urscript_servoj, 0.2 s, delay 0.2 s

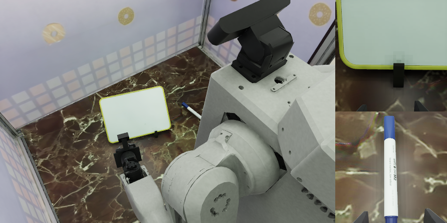R joints 40 -7 0 129 -4 -39 3, 351 -220 75, 75 9 -65, 12 -99 -1, 42. L joints -32 13 -2 -122 3 32 10, 417 198 79, 81 -24 -54, -29 -96 -1, 35. Camera -86 367 1030, 47 -37 -80, -59 -81 2
servoj([0.7015, -0.1251, -0.0086, 2.2495, -0.0678, -0.6852, 0.0592]) # right
rq_move(137) # right
servoj([-0.5525, 0.2297, -0.0318, -2.1303, 0.0601, 0.5533, 0.1804]) # left
rq_move(156) # left

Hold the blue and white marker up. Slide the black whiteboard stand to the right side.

servoj([0.7129, -0.1458, 0.0071, 2.2535, -0.0838, -0.7008, 0.0380]) # right
rq_move(136) # right
servoj([-0.5500, 0.2329, -0.0422, -2.1187, 0.0628, 0.5570, 0.1922]) # left
rq_move(155) # left
